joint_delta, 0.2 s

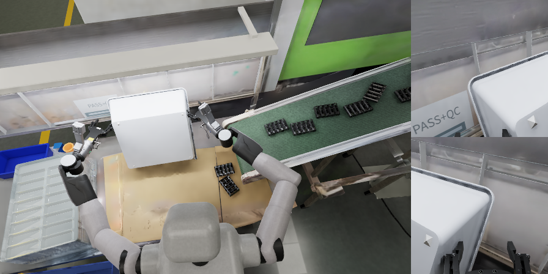R joints 81 34 -86 -78 74 4 -12, 699 -20 379, 85 52 -10, 53 -84 15, 68. L joints -36 41 -8 -71 -17 26 -47, 649 440 376, 93 -33 -16, -35 -93 -14, 67. Camera -98 -19 1334, 54 -4 -84, -9 -100 -1

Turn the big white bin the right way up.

R493516498451489487479503 L531505482459486510488503
